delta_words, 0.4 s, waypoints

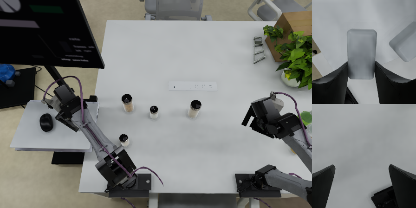R 459 863 343, 27 82 50, 88 0 -47, 87. L -338 844 337, -47 87 14, 44 9 90, 40. Camera 1064, 1 89 46, 100 -1 0

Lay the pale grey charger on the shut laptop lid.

R right 0 open 1 L left 18 down 41 away 8 cw 2 tipright 1 close 40
